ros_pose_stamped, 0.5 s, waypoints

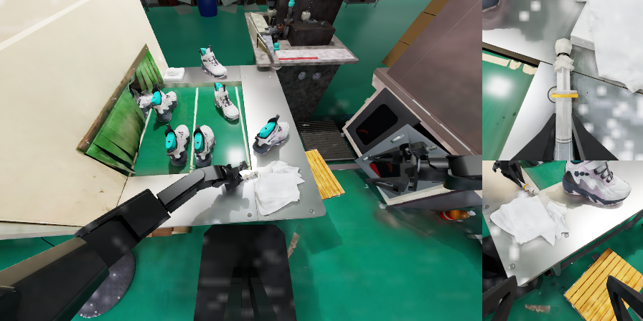R 416 -410 212, 37 67 -64, 88 -48 0, 92. L 460 27 17, 25 -58 -78, -92 -39 0, 15. Base. Camera 219 25 616, 49 0 -87, 0 -100 0
right_pose: {position: {x: 0.4161, y: -0.4102, z: 0.2117}, orientation: {x: -0.780, y: -0.463, z: -0.363, w: 0.216}}
right_gripper: {position: 0.0916}
left_pose: {position: {x: 0.4604, y: 0.0266, z: 0.0175}, orientation: {x: 0.786, y: -0.519, z: 0.280, w: 0.185}}
left_gripper: {position: 0.0150}
base: {forward: 0.0000, left: 0.0000, turn_left: 0.000}

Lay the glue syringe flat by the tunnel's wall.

right_pose: {position: {x: 0.4161, y: -0.4101, z: 0.2117}, orientation: {x: -0.779, y: -0.463, z: -0.363, w: 0.216}}
right_gripper: {position: 0.0926}
left_pose: {position: {x: 0.4616, y: 0.0898, z: 0.0706}, orientation: {x: 0.851, y: -0.398, z: 0.309, w: 0.146}}
left_gripper: {position: 0.0000}
base: {forward: 0.0000, left: 0.0000, turn_left: -0.001}
